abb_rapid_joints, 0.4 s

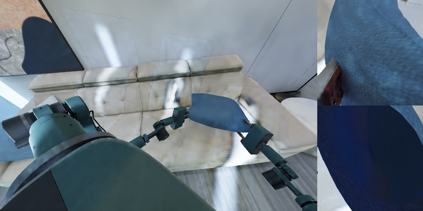R joints 143 -84 17 43 13 6 -42, 737 -109 383, 70 64 -32, -34 -9 -93, 85. L joints -83 -106 114 -99 24 23 -106, 632 207 377, 90 -29 -34, 37 8 92, 32. Base. Head 40 49. Camera 150 38 1015, 49 47 -74, 64 -77 -7
T_ROB_R: MoveAbsJ [143.4,-84.2,16.6,42.7,12.9,6.1,-42.3], vmax, fine, tool0;
T_ROB_R: g_MoveTo 84.9;
T_ROB_L: MoveAbsJ [-83.2,-105.7,113.9,-99.2,24.2,23.2,-106.5], vmax, fine, tool0;
T_ROB_L: g_MoveTo 31.7;
Set_base [0.0,0.0,0.0];
Set_head [40.0,48.6];

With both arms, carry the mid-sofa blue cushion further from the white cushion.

T_ROB_R: MoveAbsJ [143.2,-82.5,15.7,44.5,12.2,9.3,-46.1], vmax, fine, tool0;
T_ROB_R: g_MoveTo 85.7;
T_ROB_L: MoveAbsJ [-83.2,-105.7,113.9,-99.2,24.2,23.2,-106.6], vmax, fine, tool0;
T_ROB_L: g_MoveTo 0.0;
